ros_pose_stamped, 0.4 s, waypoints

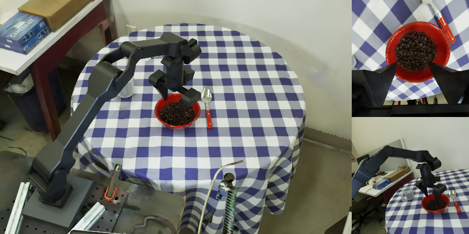R 444 -194 84, -2 2 -100, -40 -92 -1, 71. Camera -320 -432 903, 64 19 -74, 28 -96 -1
pose: {position: {x: 0.4440, y: -0.1937, z: 0.0836}, orientation: {x: -0.979, y: 0.206, z: 0.012, w: 0.005}}
gripper: {position: 0.0714}

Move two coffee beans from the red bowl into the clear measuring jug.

pose: {position: {x: 0.4424, y: -0.2062, z: 0.0214}, orientation: {x: -0.976, y: 0.217, z: 0.010, w: 0.008}}
gripper: {position: 0.0705}
